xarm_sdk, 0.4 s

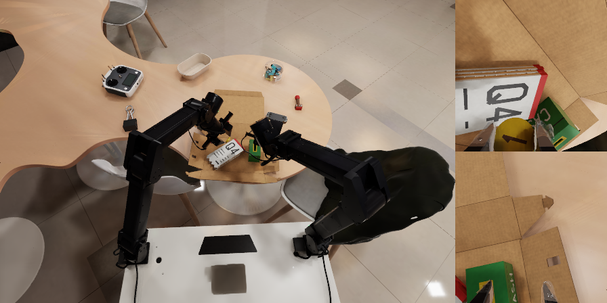R 370 -173 125, 66 -16 -73, -36 -93 -12, 34. L 406 -13 81, 11 -44 -89, 64 -66 40, 29. Camera -145 12 875, 53 -3 -85, -5 -100 1
right.set_servo_cartesian([370.3, -173.1, 125.0, -170.5, -42.2, -27.3])
right.set_gripper_position(330)
left.set_servo_cartesian([406.2, -13.2, 81.3, 156.1, 12.1, 38.9])
left.set_gripper_position(276)

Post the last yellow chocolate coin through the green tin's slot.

right.set_servo_cartesian([374.4, -181.1, 137.4, -184.7, -55.9, -5.4])
right.set_gripper_position(258)
left.set_servo_cartesian([392.9, -60.9, 95.0, 161.2, 27.1, 53.3])
left.set_gripper_position(208)
